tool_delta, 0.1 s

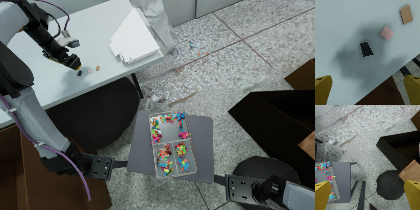R 382 244 178, 8 87 48, 99 -2 -14, 93. L -438 480 411, 0 100 -3, 90 -1 -44, 92. Camera 561, -6 92 38, 100 7 0

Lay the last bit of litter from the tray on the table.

R500500500500500500500 L497502484502501500501
